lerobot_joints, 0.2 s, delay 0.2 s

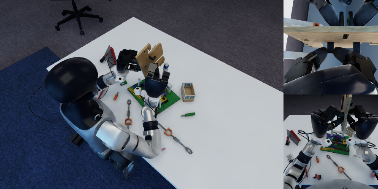R joints -26 -31 33 -25 -55 25 -49, 318 -58 278, 85 52 13, -21 9 97, 11, tips -12 75 127, -12 94 124, -49 43 59. L joints -31 18 -25 -11 48 -16 51, 276 -12 287, 43 -88 19, -30 6 95, 17, tips 6 70 125, 7 94 131, 46 40 57. Camera -106 -358 794, 43 39 -81, 67 -74 0
{"right_j1.pos": -25.9, "right_j2.pos": -31.1, "right_j3.pos": 32.7, "right_j4.pos": -24.7, "right_j5.pos": -54.6, "right_j6.pos": 25.1, "right_j7.pos": -49.1, "right_grip.pos": 11, "right_thumb_x.pos": -11.7, "right_thumb_y.pos": 75.0, "right_thumb_z.pos": 126.7, "right_index_x.pos": -11.5, "right_index_y.pos": 94.3, "right_index_z.pos": 124.3, "right_middle_x.pos": -49.1, "right_middle_y.pos": 43.0, "right_middle_z.pos": 59.4, "left_j1.pos": -30.6, "left_j2.pos": 17.8, "left_j3.pos": -25.3, "left_j4.pos": -10.7, "left_j5.pos": 47.8, "left_j6.pos": -15.7, "left_j7.pos": 51.2, "left_grip.pos": 18, "left_thumb_x.pos": 5.9, "left_thumb_y.pos": 69.5, "left_thumb_z.pos": 124.9, "left_index_x.pos": 7.3, "left_index_y.pos": 93.9, "left_index_z.pos": 131.3, "left_middle_x.pos": 45.7, "left_middle_y.pos": 40.0, "left_middle_z.pos": 57.4}

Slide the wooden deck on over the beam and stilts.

{"right_j1.pos": -25.8, "right_j2.pos": -31.0, "right_j3.pos": 32.6, "right_j4.pos": -24.7, "right_j5.pos": -54.7, "right_j6.pos": 25.0, "right_j7.pos": -49.1, "right_grip.pos": 24, "right_thumb_x.pos": -11.9, "right_thumb_y.pos": 73.5, "right_thumb_z.pos": 127.2, "right_index_x.pos": -11.6, "right_index_y.pos": 94.6, "right_index_z.pos": 124.4, "right_middle_x.pos": -49.1, "right_middle_y.pos": 43.0, "right_middle_z.pos": 59.4, "left_j1.pos": -30.6, "left_j2.pos": 17.8, "left_j3.pos": -25.2, "left_j4.pos": -10.6, "left_j5.pos": 47.8, "left_j6.pos": -15.7, "left_j7.pos": 51.1, "left_grip.pos": 0, "left_thumb_x.pos": 5.9, "left_thumb_y.pos": 69.5, "left_thumb_z.pos": 124.9, "left_index_x.pos": 7.3, "left_index_y.pos": 93.9, "left_index_z.pos": 131.3, "left_middle_x.pos": 45.7, "left_middle_y.pos": 40.0, "left_middle_z.pos": 57.4}
